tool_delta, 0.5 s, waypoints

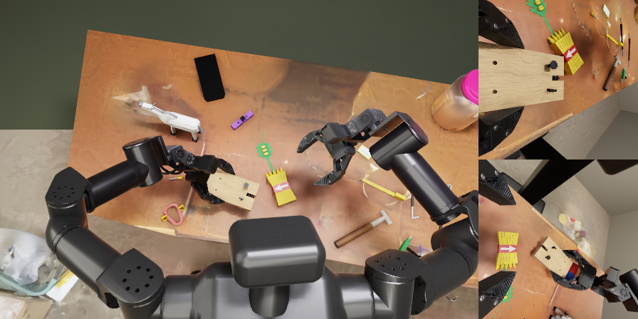R 199 1096 340, -61 72 -32, -40 7 92, 103. L -22 1253 327, 66 71 -23, -33 1 -94, 92. Camera 1315, 1 95 32, 100 -1 0

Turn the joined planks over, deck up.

R500500500500500500500 L490501512499500501459
